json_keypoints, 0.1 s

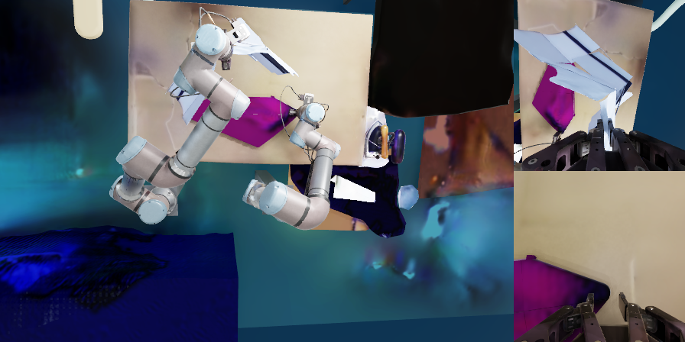R 456 -394 295, -1 0 -100, -11 -99 0, 42. L 655 -26 737, 9 -18 -98, 99 10 7, 9. Camera 419 1 1956, -15 -11 -98, 2 -99 11
{"right": {"points": [457.1, -394.2, 415.0, 460.0, -363.5, 294.9, 453.0, -425.3, 295.1]}, "left": {"points": [645.1, -3.8, 854.4, 669.7, -24.4, 737.9, 641.0, -27.2, 735.9]}}

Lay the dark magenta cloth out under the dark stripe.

{"right": {"points": [457.5, -395.2, 431.9, 460.8, -364.6, 311.8, 453.6, -426.5, 312.0]}, "left": {"points": [645.4, -3.6, 854.2, 665.6, -24.7, 737.4, 645.6, -26.7, 736.0]}}
